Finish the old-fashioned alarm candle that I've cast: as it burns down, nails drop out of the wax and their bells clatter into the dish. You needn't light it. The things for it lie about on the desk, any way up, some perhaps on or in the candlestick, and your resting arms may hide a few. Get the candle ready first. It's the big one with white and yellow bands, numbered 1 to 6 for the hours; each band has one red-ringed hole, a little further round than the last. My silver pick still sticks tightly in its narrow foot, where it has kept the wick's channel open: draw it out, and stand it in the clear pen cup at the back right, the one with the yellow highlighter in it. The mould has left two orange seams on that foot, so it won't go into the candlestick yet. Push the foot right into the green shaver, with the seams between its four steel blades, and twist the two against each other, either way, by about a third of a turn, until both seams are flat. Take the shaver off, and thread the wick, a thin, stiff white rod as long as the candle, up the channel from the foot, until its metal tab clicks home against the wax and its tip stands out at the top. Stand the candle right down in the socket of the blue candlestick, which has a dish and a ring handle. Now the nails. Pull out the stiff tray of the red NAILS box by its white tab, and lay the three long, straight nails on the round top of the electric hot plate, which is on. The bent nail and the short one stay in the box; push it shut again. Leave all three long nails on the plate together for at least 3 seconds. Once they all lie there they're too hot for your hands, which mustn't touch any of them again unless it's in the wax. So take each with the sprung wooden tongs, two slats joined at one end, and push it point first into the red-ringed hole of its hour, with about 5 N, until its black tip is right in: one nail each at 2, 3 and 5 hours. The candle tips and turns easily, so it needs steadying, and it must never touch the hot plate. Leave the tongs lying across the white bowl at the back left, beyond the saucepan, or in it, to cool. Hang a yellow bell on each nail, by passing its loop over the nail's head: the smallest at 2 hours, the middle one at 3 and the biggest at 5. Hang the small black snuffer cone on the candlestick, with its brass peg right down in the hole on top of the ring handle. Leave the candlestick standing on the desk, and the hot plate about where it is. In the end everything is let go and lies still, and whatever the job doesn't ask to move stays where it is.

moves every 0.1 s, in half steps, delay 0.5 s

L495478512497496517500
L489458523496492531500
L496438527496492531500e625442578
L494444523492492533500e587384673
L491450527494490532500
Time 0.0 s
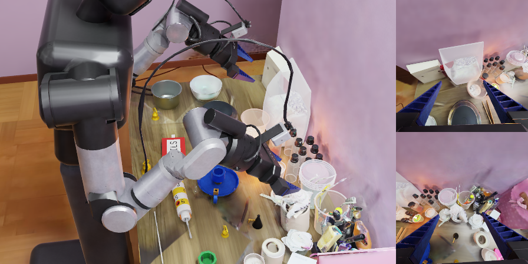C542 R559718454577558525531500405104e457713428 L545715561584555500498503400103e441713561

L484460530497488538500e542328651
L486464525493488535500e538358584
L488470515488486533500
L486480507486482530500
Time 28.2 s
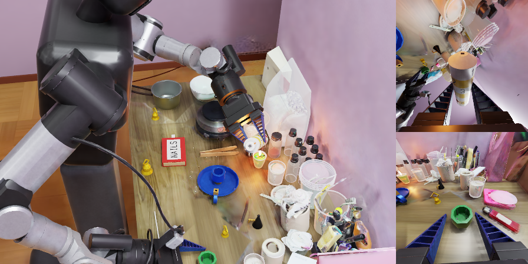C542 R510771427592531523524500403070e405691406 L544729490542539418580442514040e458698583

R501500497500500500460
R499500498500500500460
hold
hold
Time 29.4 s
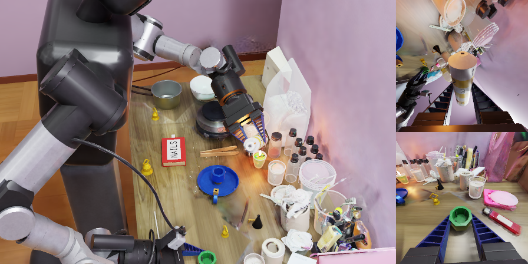C542 R510770427592532523524501403046e405690405 L543728491543537417578438513040e457699583

R507466572506480517490 L492486502496508479490
R507464572506480517490 L493486504495506480490
R506464569505482515490 L493488504495506482490
R503466568505480515490 L492486502497508481490
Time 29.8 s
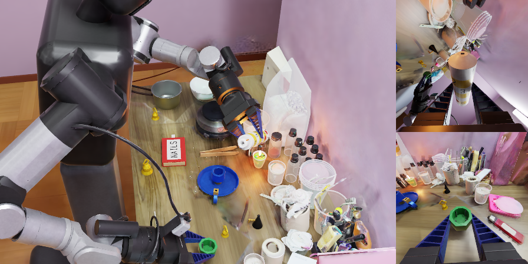C542 R511762435587539530531504405046e404685401 L541725491543530415569428510040e454701582

R500466572506478517490 L492486502496508479490
R503468563505482515490 L495488503495506482490
R498466564505480515490 L493488504497508481490
R496462567507476519490 L490482503497510477490
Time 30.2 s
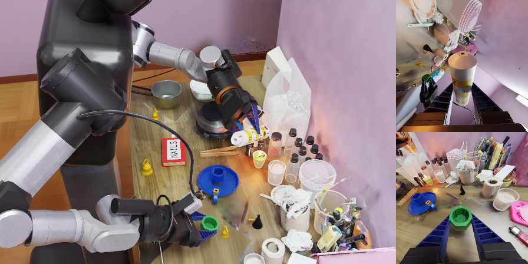C542 R512756448576549543542513410046e410682392 L540722492542521411557418508040e452703579

R497468553506482513490 L494486501496506484490
R495468552507480514490 L492486502495506482490
R484466562507474523490 L487482502496510475490
R495470543504480512490 L495488503496506484490
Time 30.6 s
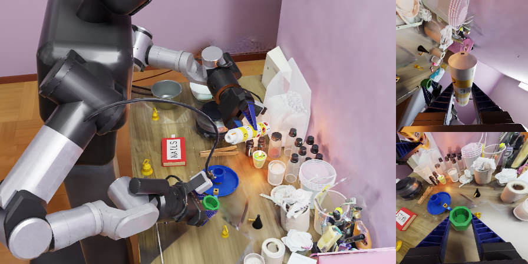C542 R511751461562557555552523418046e421682385 L538719492538513409544410506040e451705577

R491472536505480511490 L495486503495506482490
R479470542510474520490 L489480501495510473490
R482464540510470520490 L490478503496512470490
R482466536510470520490 L488478504496512470490
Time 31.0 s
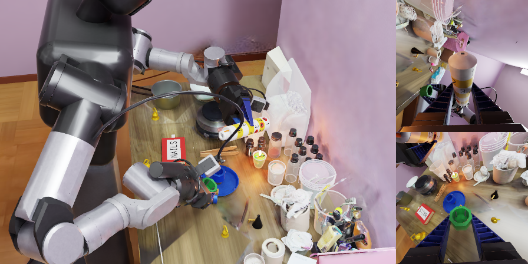C542 R509744473543561566559536428046e437681379 L535716492534505406529404505040e451706575

R485468528512472519490 L488478504495512471490
R482470522513472521490 L490478503495512471490
R483472515513472521490 L490478503495510471490
R485470514514472520490 L488478504495510471490
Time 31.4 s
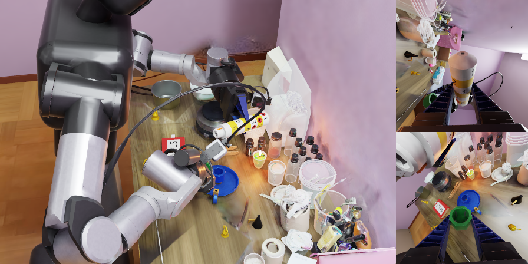C542 R505738481523561576565549442046e455677376 L533713493528498404512401506040e453706572

R488470513514472520490 L487478502496512470490
R488472513514472520490 L490476503496512470490
R490472512514472520490 L488476504495512471490
R488472511516472519490 L487478502495512471490
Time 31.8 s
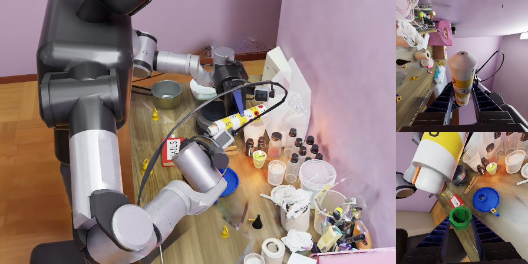C542 R500731486496554584567564462046e468675377 L531708494518489402490401509040e457705570

R489472510516472519490 L487478502496512470490
R488474508515472521490 L488476504495512469490
R500478509512482514490 L492482502495510478490
R511486508505490506490 L496488500496506488490
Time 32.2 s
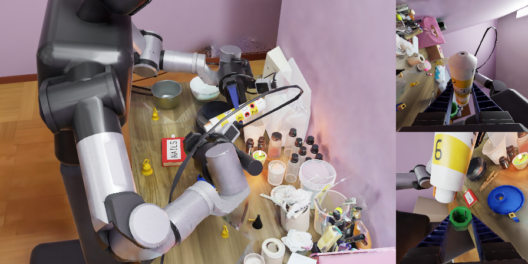C542 R496724489470542586561577484046e476681384 L528704495507484401469406513040e463704569

R509488504504494503490 L496492500498504492490
R505490506504494503490 L496492500498502492490
R503492505502494504490 L496492500498502492490e507490510
R505492506502496504490 L496494500499504494490e508488512
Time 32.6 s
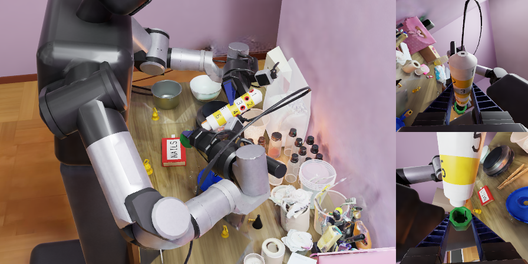C542 R494718490450527582552586503046e484685393 L525700495495482402452414518040e468701568

R504492504504496503490 L496498500500504496490
R502492504 L496496500497504495490
R501496502
hold
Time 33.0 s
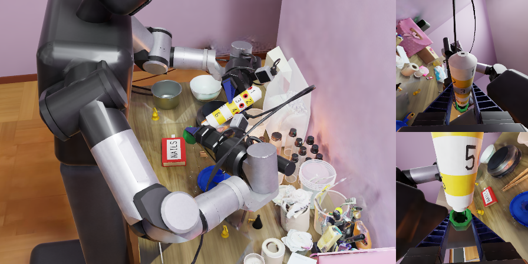C542 R496716491446525581549587507046e487686397 L525699495492480402447418521040e470700568

hold
hold
hold
hold
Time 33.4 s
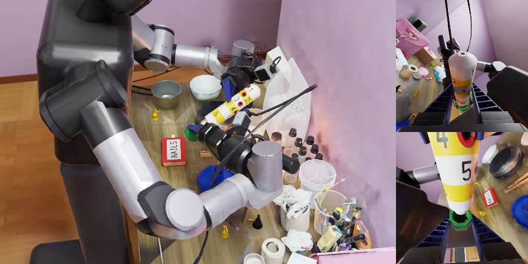C542 R497715492445523580548587508046e489686399 L524698496490481402445420522040e471699569

hold
R504498503503498501490
R507496505
R510496506503498501490
R509496504504498500490
R508498503
R510496502
R511494504
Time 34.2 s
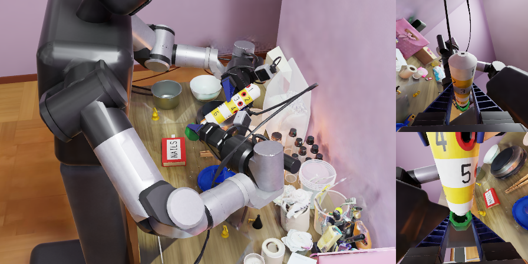C542 R498714493444522580548587510046e490687400 L524698495489480403445420522040e471698568

R511494504
R508496503
R508496503
R511494504
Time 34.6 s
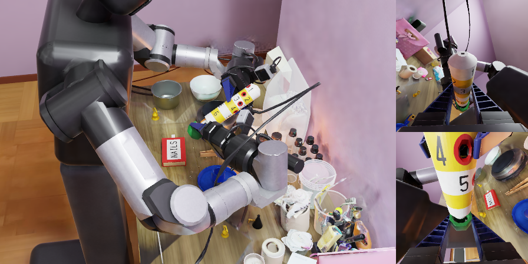C542 R499714493443520580547587512046e491687402 L524698495489480403445420522040e471698568

R511492504
R509494504
R512494505
R500500500500500500490
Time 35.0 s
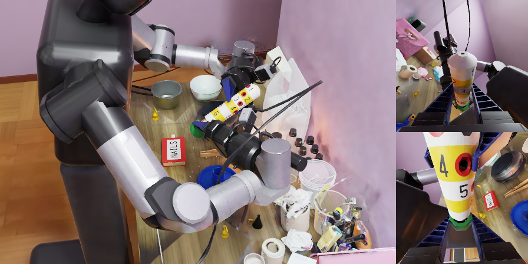C542 R501713494443520580548587512046e492686403 L524698495489480403445420522040e471698568

R500500500
hold
hold
hold
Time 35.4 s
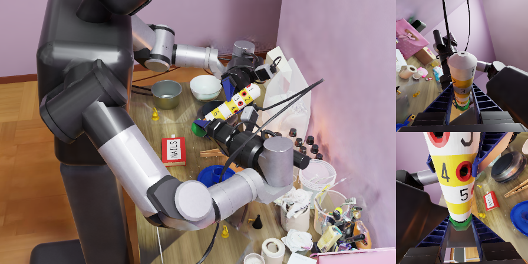C542 R502712494442520579547587512046e493686404 L524698496490480403445420522040e471698568

R504500500494506496490
R507500501487512493490
R507496501487512491490
R504498500486508494490
R505496502491504496490
R508494503496502496490
R508496503
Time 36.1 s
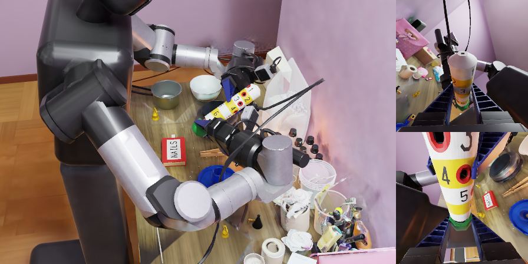C542 R503712494446525581550587506046e493685402 L524698495489480403445420522040e471698568

R508496503
R505496502
hold
hold
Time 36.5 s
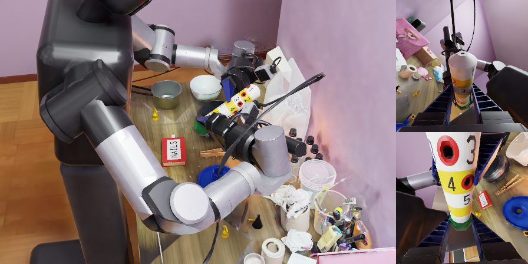C542 R504711495451532581552585498046e492682399 L524698495489480403445420522040e471698568

hold
R504500500489508496490 L502502499512492505490
R504502500479514493490 L502504499522486509490
R500500500477514489490 L498502501526486507490
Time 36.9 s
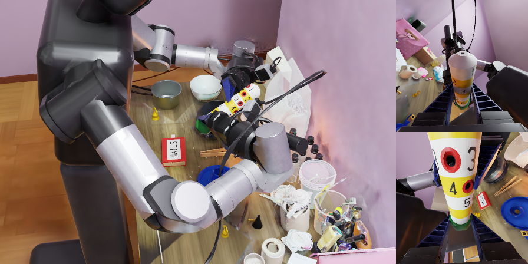C542 R505711495451533581553585498046e493681398 L524698495489480403445420522040e470699569

R498502501477512489490 L496504500526488507490
R500502500477512489490 L496504500526486507490
R499502498476514488490 L495504498526486507490
R499502498476514488490 L495502498526488507490
R499502498475512490490 L495502498524488508490
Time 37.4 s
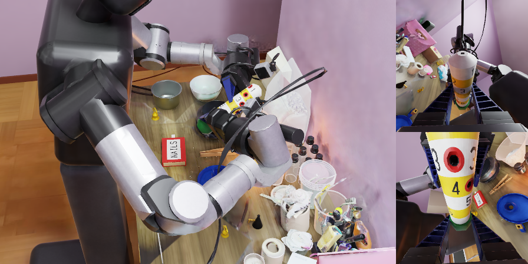C542 R506711495459545580555582482046e493677395 L525699495499493400448415507040e465699574

R499502498475512490490 L496504500524486508490
R501502497476512488490 L496504500526486507490
R501502497476512488490 L496504500526488507490
R501500497476514488490 L497502499526488507490
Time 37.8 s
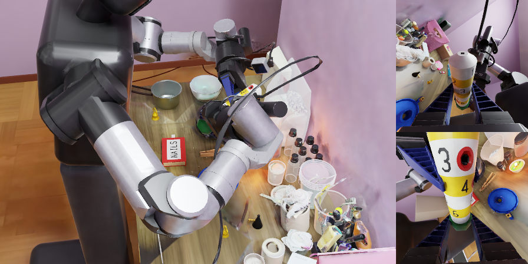C542 R506712495472562574557572461046e494670392 L526699496510512401455412485040e460697583

R501502497476514488490 L497502499527486509490
R501502497474512488490 L496502500526486507490e517472516
R501502497475512490490 L495502498524488508490e522474509
R503500496477512489490 L496500500524488508490
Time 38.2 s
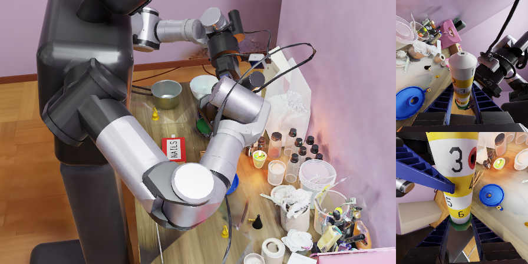C542 R506712495484576563557560443046e498664393 L526700496520531407464414464040e458692590

R504500498476512488490 L497500499526488507490
R504500498474512488490 L498502501527488509490
R504500498485506492490 L496500500515494504490
R504500500
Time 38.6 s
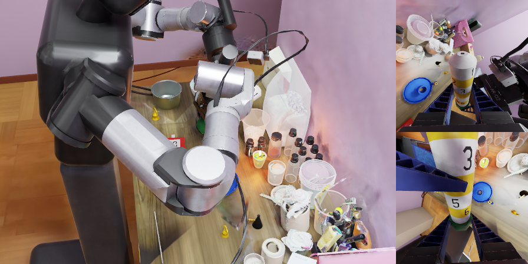C542 R507713494496587549552543427046e504659399 L526701496527549417476420445040e462685594

hold
R504500498
R504500498
R504500500
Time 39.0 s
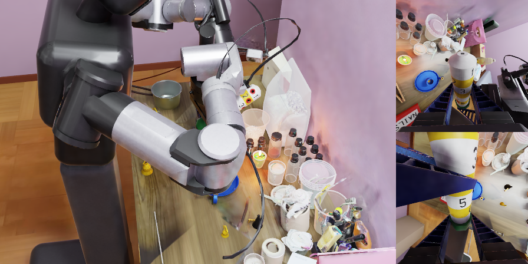C542 R507713494505594535549528417046e510656407 L526701497530563429485429431040e468680594

R504500500
hold
R487510493
R469520487
R461542475504502498490
R461558468506502495490 L504496500
R469548473 L506496499
R486546476506500495490 L504496500
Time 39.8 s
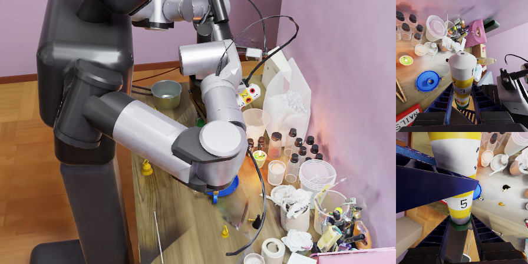C542 R506713494506593535549528417046e509656406 L526702497531563429485429431040e468679594

R508556471511504486490
R501566462509506487490
R503562461507506487490
R503560456503508487490
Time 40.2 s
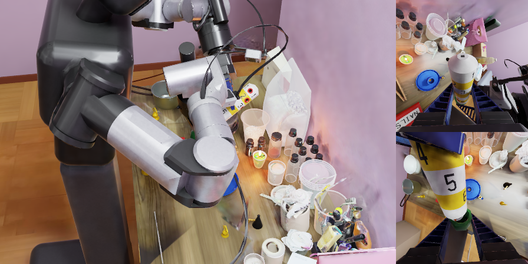C542 R501722489511592538549528417046e504661399 L526702497530563429485429431040e468679594

R506560454502508486490
R504556451500510487490
R506554445495512487490
R506550445495512487490
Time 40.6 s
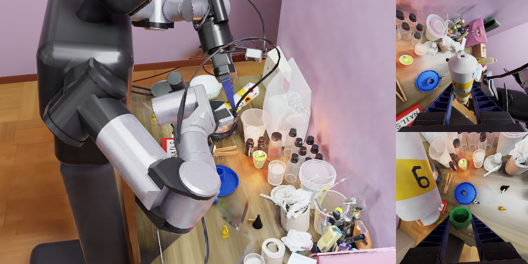C542 R506733483525586544549528417046e494666389 L526702497530563429485429431040e468679594

R504544442495512485490
R503542436494514483490
R499538445495512485490
R497536441495512485490
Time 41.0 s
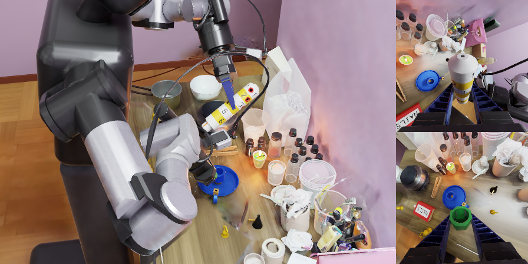C542 R511743473541581541546521414046e481669381 L526702497530563429485429431040e468679594

R496532435496514479490
R493528445496512484490
R487530444498512483490
R492526439502512477490
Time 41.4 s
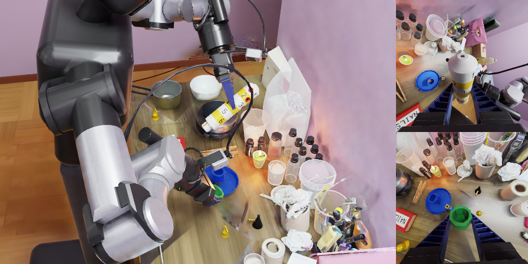C542 R514750461556575534541511409046e470672377 L526702497530563429485429431040e468679594

R483528448498508487490
R485524447501508484490
R487522439506510472490
R479528450499508485490
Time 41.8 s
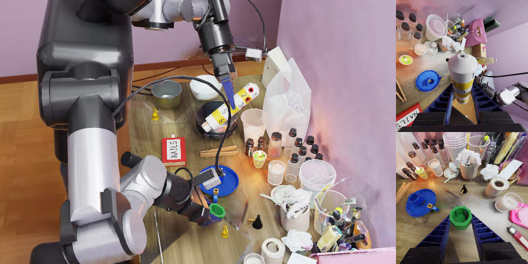C542 R516754450572564528534503406046e458674374 L526702497530563429485429431040e468679594

R481526454501506484490
R486516451507506474490
R480526452502504486490
R486530471501502493490
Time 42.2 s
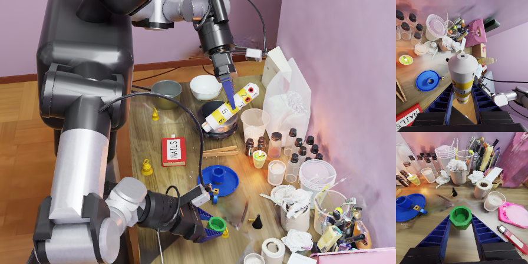C542 R515757439584549525528501404046e447675374 L526702497530563429485429431040e468679594

R491532482502502495490
R490534485500502496490
R494526487502502495490
R495522489
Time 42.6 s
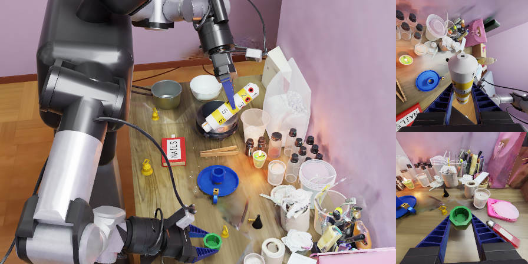C542 R512760430590536523525500403046e439678376 L526702497530563429485429431040e468679594

R496514491499502498490
R498512496
R497514499
R497514499
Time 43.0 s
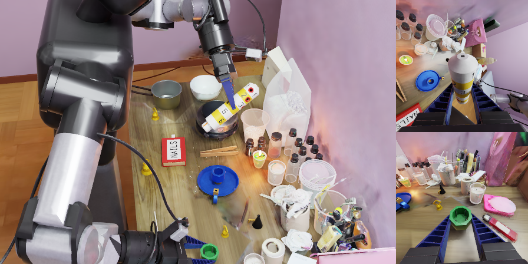C542 R511766427592531523524500403046e438682379 L526702497530563429485429431040e468679594

R496514500
R497514499
R497510499
R497506499501500502517
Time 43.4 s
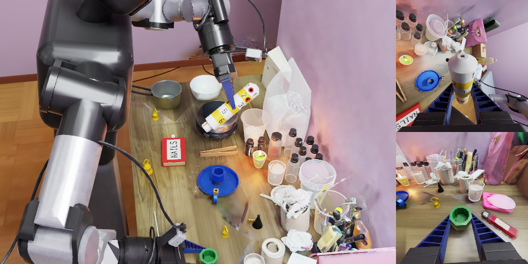C542 R511768426593530522524499403046e437685381 L526702497530563429485429431040e468679594

R497504499501500502517
R497502499501500502515
R497504499
R496504500
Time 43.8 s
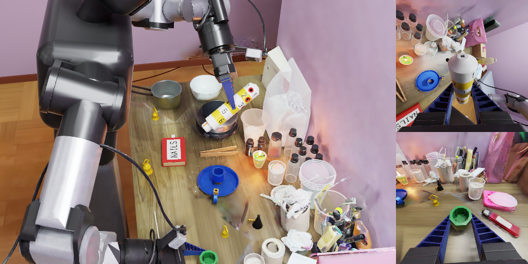C542 R511770426593530522524499403046e438686382 L526702497530563429485429431040e468679594

R498502501
hold
hold
hold
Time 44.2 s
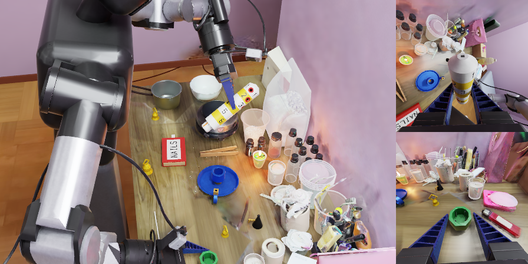C542 R511770426593530523524500403062e438686382 L526702497530563429485429431040e468679594

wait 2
R501460502498498501500
R504420504496496504500
R514432515492486511500
R521462528488476517500
R523476529485472519500
R524478530486472516500
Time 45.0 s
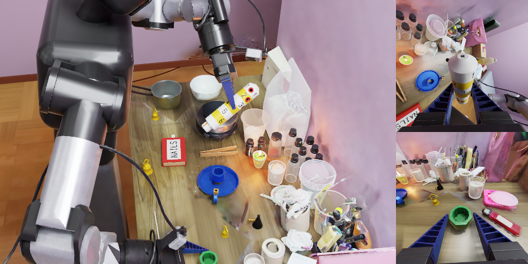C542 R511768426592532523524499403062e439683380 L526702497530563429485429431040e468679594

R517482529486472516500
R513484527486470516500
R507486528488470515500
R501492524487470513500
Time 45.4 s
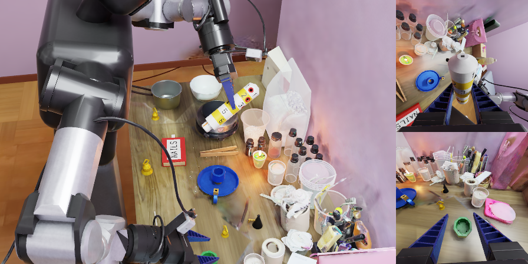C542 R513759430583545532539494408062e444670372 L526702497530563429485429431040e468679594

R489500523488468513500
R480504519489466514500
R467512510490466512500
R460516505491466509500
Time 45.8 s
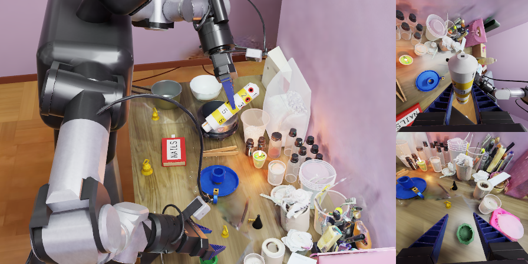C542 R515757435568560542558491419062e454659369 L526702497530563429485429431040e468679594

R447526489491466509474
R445524480490464507474
R444526470487466506485
R447522466488466504500
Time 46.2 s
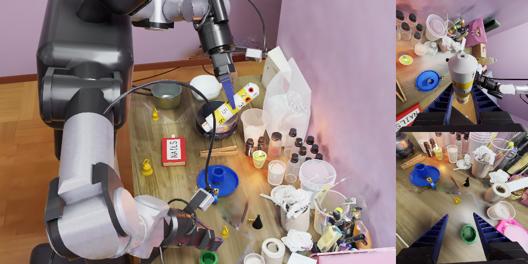C542 R510758440550569552577492437062e460653369 L526702497530563429485429431040e468679594

R452520462487466505500
R457516459487466505500
R461512459484466504500
R468510458484470504500
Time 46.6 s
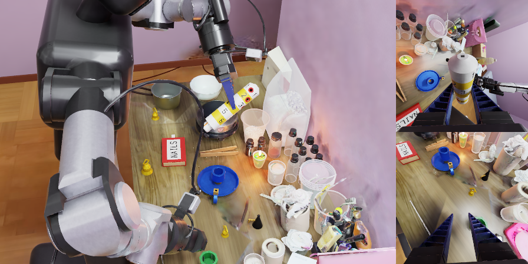C542 R498763437530575558592494460037e460650368 L526702497530563429485429431040e468679594

R480504474490480503500
R486502476490484503500
R485502474488480504500
R486500476490480503500
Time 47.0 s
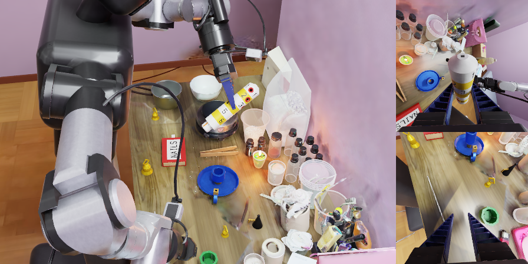C542 R488767430513582556599494486037e460647368 L526702497530563429485429431040e468679594

R493500486494488501500
R494500487494490501500
R494500487494490501500
R494500487496490500500
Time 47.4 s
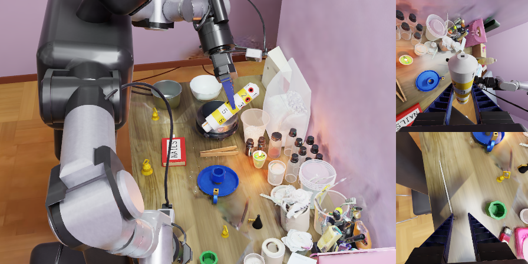C542 R483767424502586550600497502037e463644369 L526702497530563429485429431040e468679594

R495498489496492502500
R496498488495492503500
R499500489494492501500
R497500490496492500500
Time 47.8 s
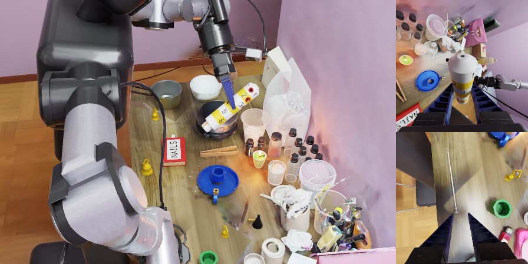C542 R481767421497589546599498511037e464642369 L526702497530563429485429431040e468679594

R496498493
hold
hold
hold
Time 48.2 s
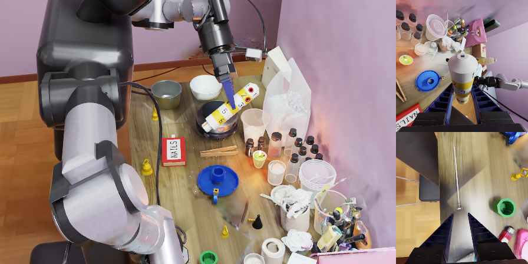C542 R480767419493590543599500517037e464642369 L526702497530563429485429431040e468679594

hold
R500512504
R497522508
R497522508
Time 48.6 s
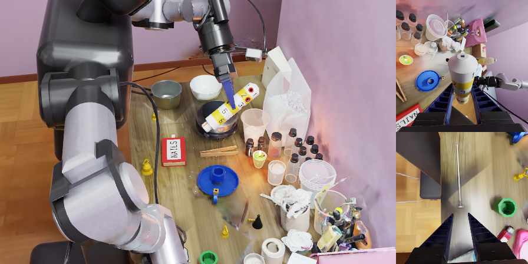C542 R479767418492591542598500519037e464642369 L526702497530563429485429431040e468679594

R499514503
R501512502
R501512502
R499512503
R499512503
R499512503
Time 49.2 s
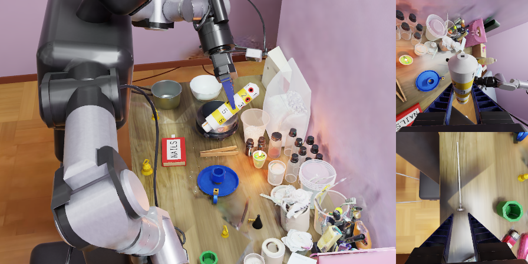C542 R479771420492590542598500519037e464646369 L526702497530563429485429431040e468679594

R499512503
R501508502
R500504500500500500464
R501502497500500500464
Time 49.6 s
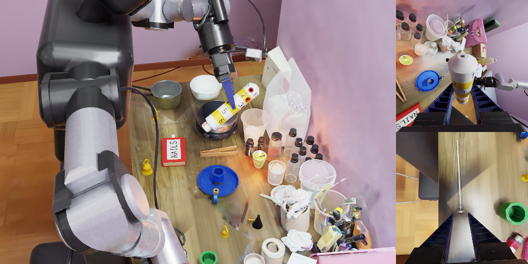C542 R479773421492590542598500519037e464648369 L526702497530563429485429431040e468679594

R501500497500500500478
R502500499499500498484
R502502499499500498484
R499500498500502500484
